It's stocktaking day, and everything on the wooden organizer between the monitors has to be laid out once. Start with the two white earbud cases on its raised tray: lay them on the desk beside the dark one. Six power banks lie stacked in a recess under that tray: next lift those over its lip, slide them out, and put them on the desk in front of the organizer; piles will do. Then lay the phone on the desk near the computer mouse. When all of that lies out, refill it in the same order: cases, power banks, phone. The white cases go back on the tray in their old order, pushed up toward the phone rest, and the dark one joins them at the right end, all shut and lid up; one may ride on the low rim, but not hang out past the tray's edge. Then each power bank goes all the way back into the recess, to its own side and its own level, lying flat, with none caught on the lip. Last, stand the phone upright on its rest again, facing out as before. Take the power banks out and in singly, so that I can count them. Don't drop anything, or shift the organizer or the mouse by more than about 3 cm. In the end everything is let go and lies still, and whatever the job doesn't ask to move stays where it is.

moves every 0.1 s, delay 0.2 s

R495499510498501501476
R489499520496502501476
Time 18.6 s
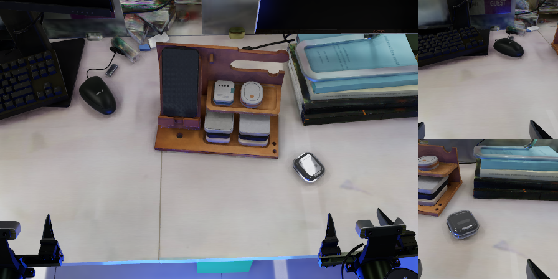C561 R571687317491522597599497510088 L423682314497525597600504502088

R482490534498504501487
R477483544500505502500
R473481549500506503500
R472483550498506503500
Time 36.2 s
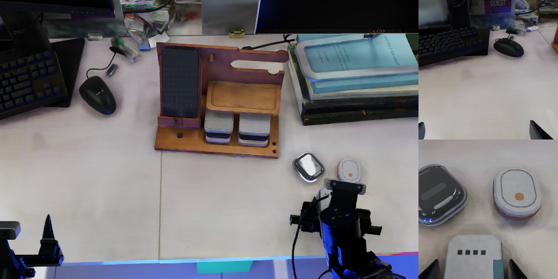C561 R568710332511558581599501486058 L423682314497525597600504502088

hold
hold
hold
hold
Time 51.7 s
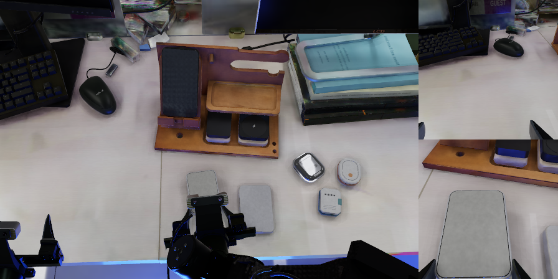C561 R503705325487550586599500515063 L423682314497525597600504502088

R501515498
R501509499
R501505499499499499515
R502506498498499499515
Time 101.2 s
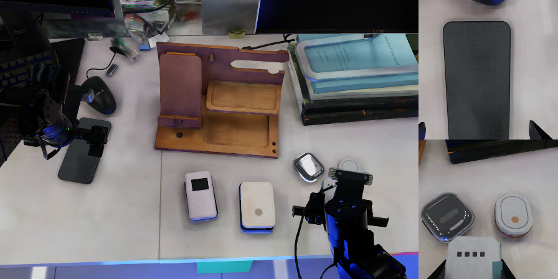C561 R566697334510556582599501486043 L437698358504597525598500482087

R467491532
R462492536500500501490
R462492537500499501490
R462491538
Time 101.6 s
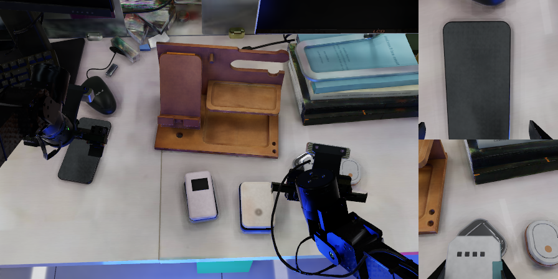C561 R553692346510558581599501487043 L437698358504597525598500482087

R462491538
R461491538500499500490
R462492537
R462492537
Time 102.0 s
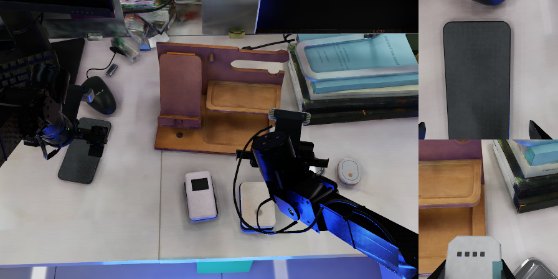C561 R537688361508557581599501489043 L437698358504597525598500482087

R462492537499499500490
R464492535
R466492534
R474498527499499500490
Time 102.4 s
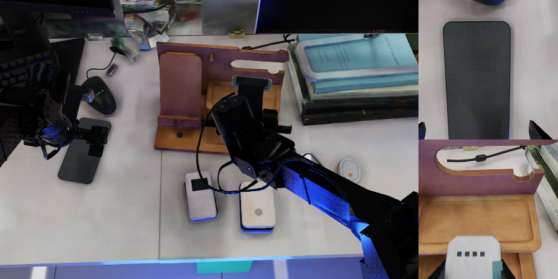C561 R521684377506557582600502491043 L437698358504597525598500482087

R484504522
R494512519
R499518518
R501517513499499500490
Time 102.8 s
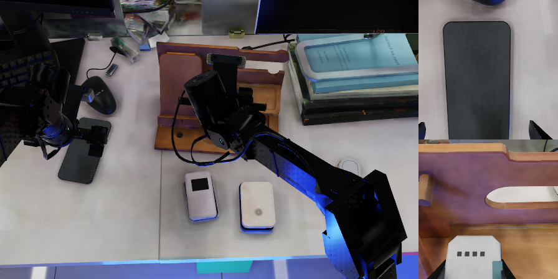C561 R512685386506558581600502492043 L437698358504597525598500482087

R500513508
R498504504
R498500503
R499500501500499500514
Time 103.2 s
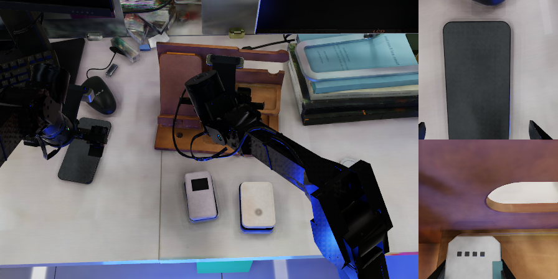C561 R513691389506559581600501492043 L437698358504597525598500482087

R499500501500499500511
R499500501500499501507
hold
hold
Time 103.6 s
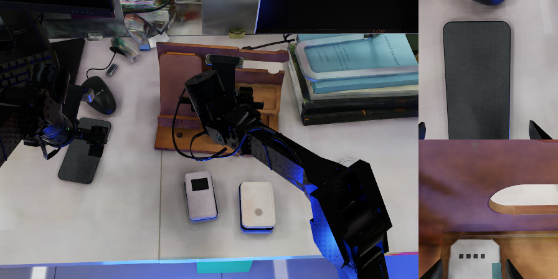C561 R513691390506558581600501492053 L437698358504597525598500482087

hold
R499502500
R499503500
R499503499
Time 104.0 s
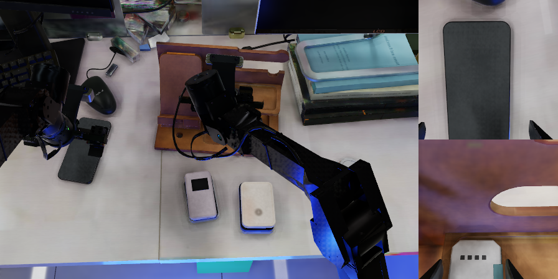C561 R512691390505558581600502492053 L437698358504597525598500482087

R499503499
R500502499
R500502499
R500502499
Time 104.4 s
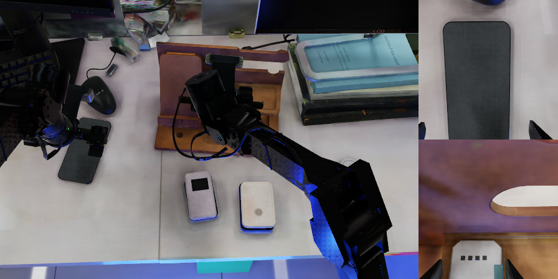C561 R512691390505558581600502492053 L436698358504597525598500482087

R499502499
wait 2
R499490496
R499478492
R504473488
R508473488
R522489481
R533502475
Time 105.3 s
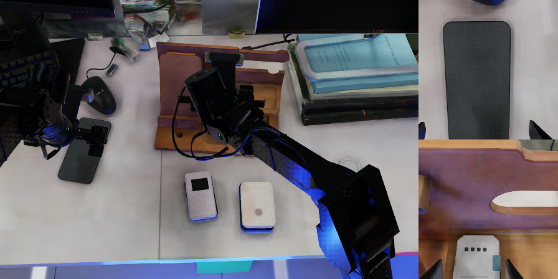C561 R513685387504559581600502494053 L436698358504597525598500482087

R541504472500501499500
R543501471
R544502470502501501500
R545503470503502501500
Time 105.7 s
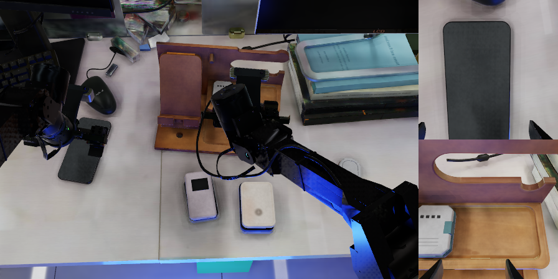C561 R529687374507560579600500492053 L436698358504597525598500482087

R545504470503502501500
R545505470503502501500
R545507470502502501511
R544508470502501500511
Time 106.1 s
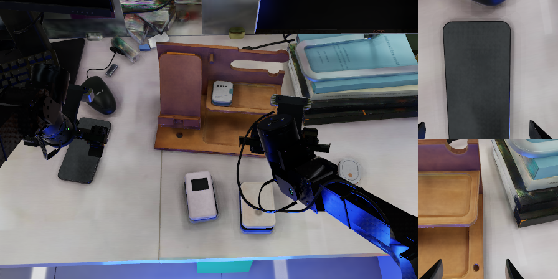C561 R547691362508559580599501489053 L436698358504597525598500482087

R543510470502501500506
R543511470
R542511471
R540511472501500500500
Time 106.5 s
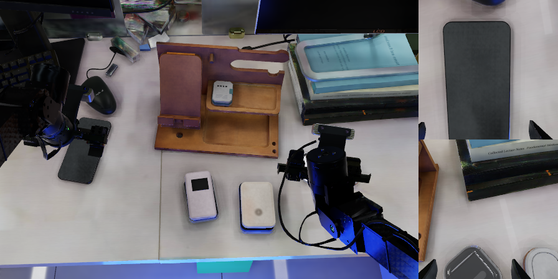C561 R566696349511559580599501486063 L436698358504597525598500482087

R529509479
R520506486
R509501494
R502499499
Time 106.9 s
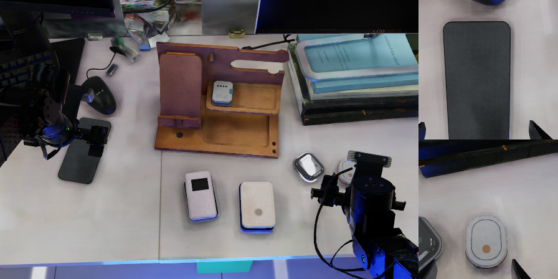C561 R579700340511559580599502485063 L436698358504597525598500482087

hold
hold
hold
R502508509501501500500
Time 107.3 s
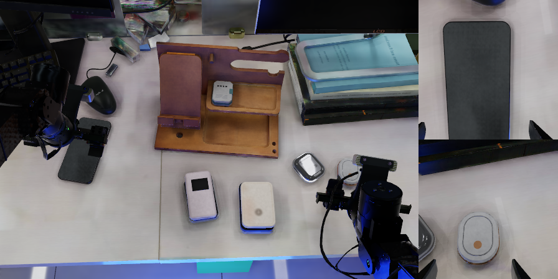C561 R579700339511558581599502486063 L436698358504597525598500482087

R503516518
R504516520
R504510520
R503507518
R502507515
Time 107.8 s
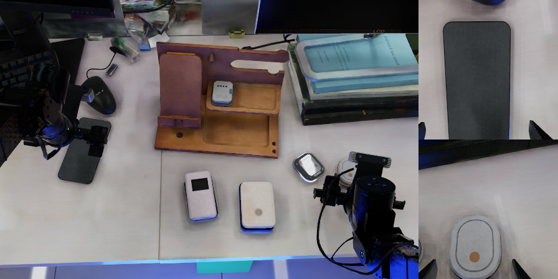C561 R580707345512559580599502484063 L436698358504597525598500482087

R501504510
R501501505
R500499503501500500465
R500499502500500500465
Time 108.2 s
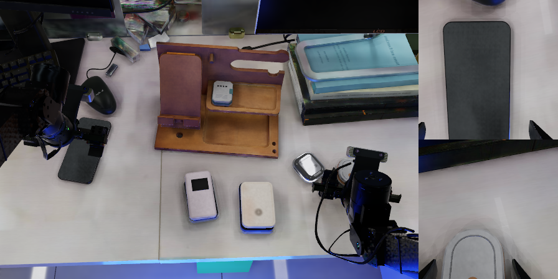C561 R581709349512558581599502485063 L436698358504597525598500482087

R500499501500501500479
R500499501500501500482
R500499501500500499482
R501499501500500499482
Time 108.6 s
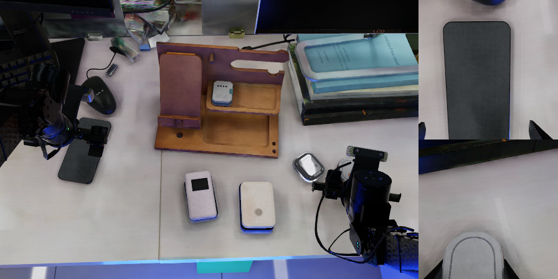C561 R581709349512558581599502485047 L436698358504597525598500482087

R501493500
R501487499
R500486498
R500489497
R500495498
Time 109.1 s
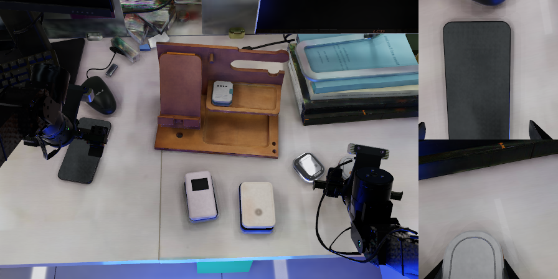C561 R581706349512557581599502484047 L436698358504597525598500482087

R500498500
hold
hold
R499487501501501500490
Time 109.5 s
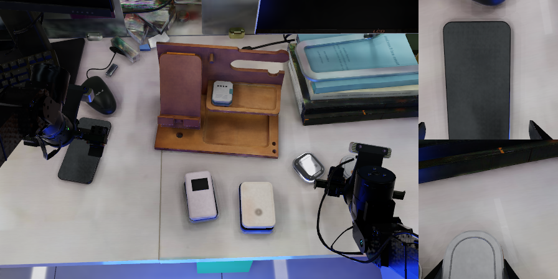C561 R581705348512558581599501485047 L436698358504597525598500482087

R498474503
R490469509
R482474512
R469482518
R462485524499500501490
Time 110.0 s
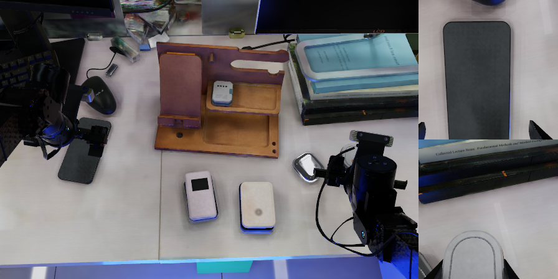C561 R576694352512557582599501485047 L436698358504597525598500482087

R458487527499499501490
R458487528
R457487528500500500490
R457489528500499500490
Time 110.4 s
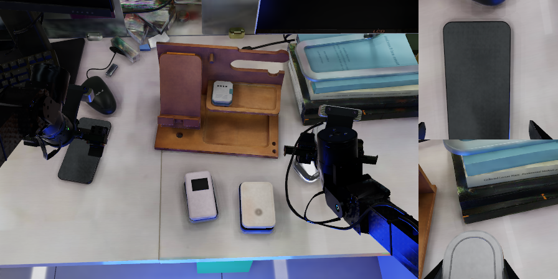C561 R559688362509557581599501488047 L436698358504597525598500482087

R457492529
R456493530500499500490
R458495528
R461495526500500500490
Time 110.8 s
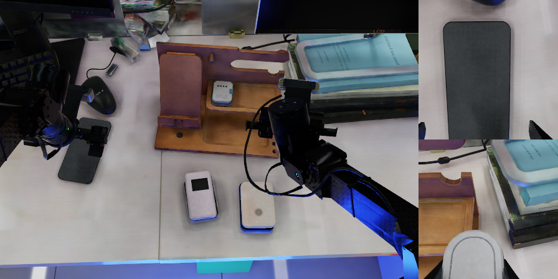C561 R541684374507557582600501491047 L436698358504597525598500482087

R472500522
R482504519500500500490
R495511518
R500516518
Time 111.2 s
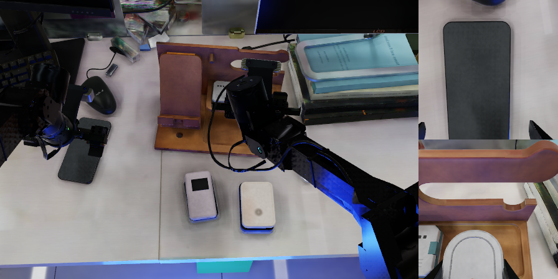C561 R528684383505557582600501493047 L436698358504597525598500482087

R501515513
R501510508
R499502505
R499500503
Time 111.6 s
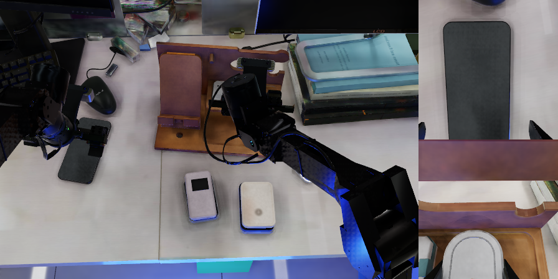C561 R528691388506558581600501491047 L436698358504597525598500482087

R500500501501499500514
R500499501501499500508
hold
hold
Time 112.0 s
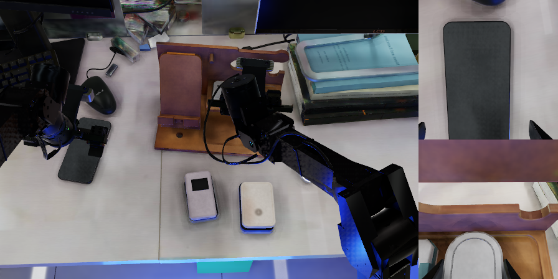C561 R527691388506557582600501492056 L436698358504597525598500482087

hold
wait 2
R499501500499499500500
hold
hold
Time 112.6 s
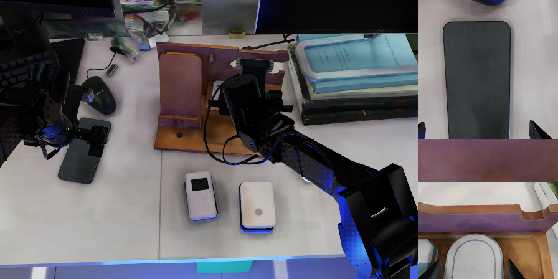C561 R527691388505557582600501493055 L436698358504597525598500482087

hold
hold
R500497499501500511500
R500495498502499522500
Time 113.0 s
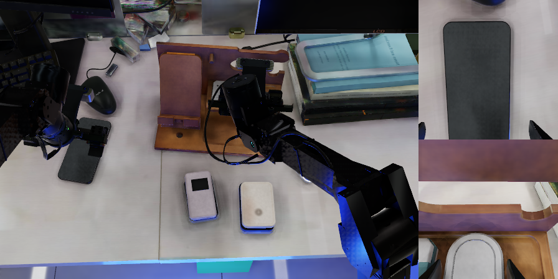C561 R527691388505557582600501493055 L436698358504597525598500482087

R501491499504499529507
R501489501505500530507
R497492501503500521508
R493495500502500512505
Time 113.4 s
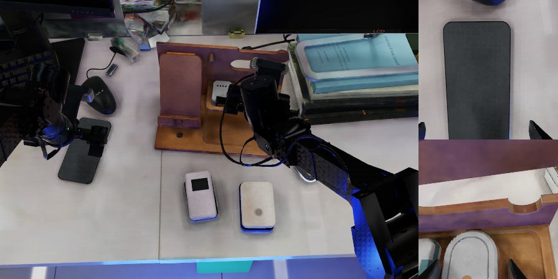C561 R529690388487555583595531494061 L436698358504597525598500482087

R491497500501501505500
R491498500
R490498501
R491501502
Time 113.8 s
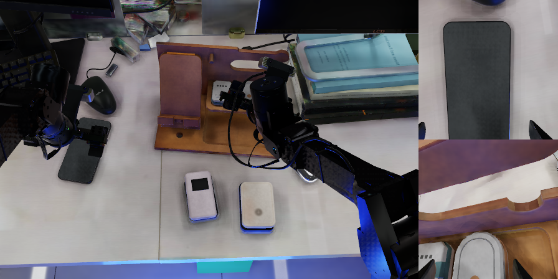C561 R527689388482553583592540494065 L436698358504597525598500482087

R491503501
R490503500
R494502500
R498502500
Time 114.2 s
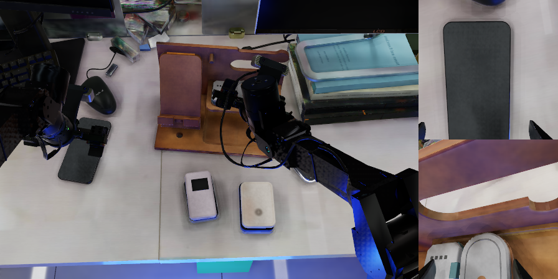C561 R523689388482552583591540494065 L436698358504597525598500482087

R498502500
R498502500
R498502500
R498502500
R498501500
R498500500
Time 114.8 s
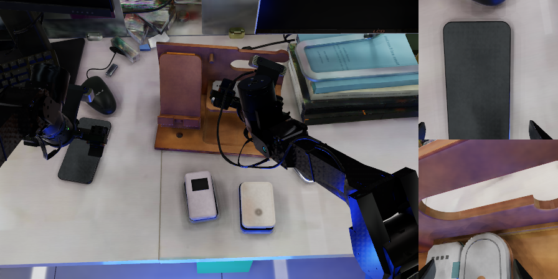C561 R523689388483552584591540493065 L436698358504597525598500482087

R498500499
R498500499
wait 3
R504492497
R509483495
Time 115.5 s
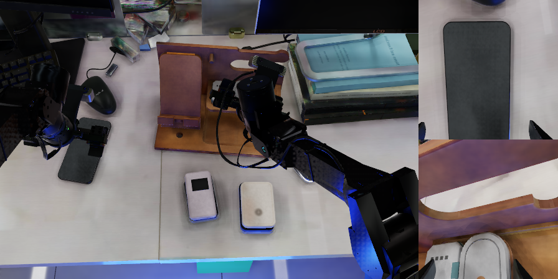C561 R523689388484552584591540493065 L436698358504597525598500482087

R512477491501498499500
R513475488
R520490481501495495507
R526504476501492492507
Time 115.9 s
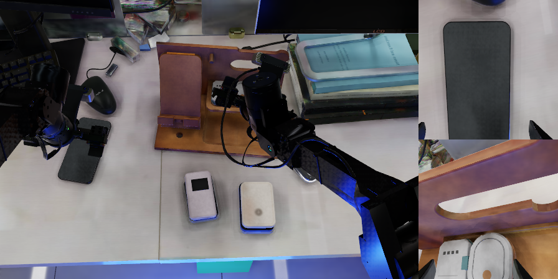C561 R524682385480552583591541496065 L436698358504597525598500482087

R535514469502489489500
R539516464504486487500
R540516462505485487500
R541515462505484487500
